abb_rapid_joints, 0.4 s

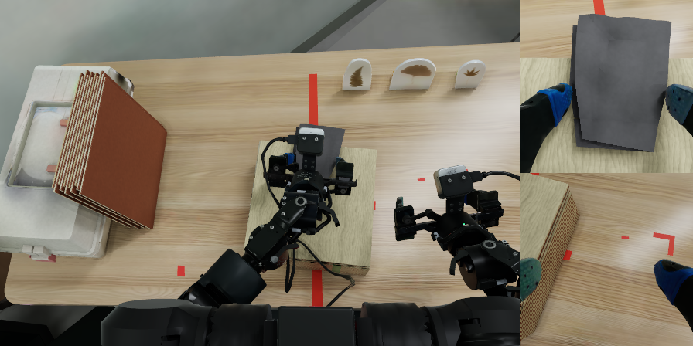R joints -6 69 -43 113 63 -27 -5, 265 -207 149, 73 13 -67, 18 -98 0, 94. L joints -15 -2 44 76 -16 33 34, 359 -10 109, 74 -12 -66, -14 -99 3, 83. Camera 1 5 928, 37 10 -92, 2 -99 -11
T_ROB_R: MoveAbsJ [-6.4,68.9,-43.2,112.5,63.0,-26.9,-5.3], vmax, fine, tool0;
T_ROB_R: g_MoveTo 94.0;
T_ROB_L: MoveAbsJ [-14.6,-1.8,43.6,76.1,-16.3,33.4,34.5], vmax, fine, tool0;
T_ROB_L: g_MoveTo 83.1;

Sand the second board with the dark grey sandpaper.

T_ROB_R: MoveAbsJ [-6.5,68.8,-43.0,112.4,62.6,-26.6,-5.5], vmax, fine, tool0;
T_ROB_R: g_MoveTo 94.6;
T_ROB_L: MoveAbsJ [-14.3,-0.3,42.9,71.8,-17.4,33.0,30.8], vmax, fine, tool0;
T_ROB_L: g_MoveTo 94.6;
